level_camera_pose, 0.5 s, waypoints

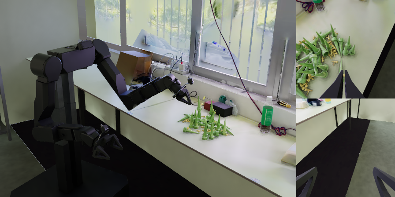R -161 782 1384, 80 34 -49, -53 2 -85, 99. L 227 641 1685, 66 70 -25, -34 -1 -94, 3. Base. Camera 829, 0 34 94, 100 0 0
R460695596580534451447502415099 L557660671566570475466499406003 B500500500

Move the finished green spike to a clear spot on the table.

L556663672566570475466499406027 B500500501
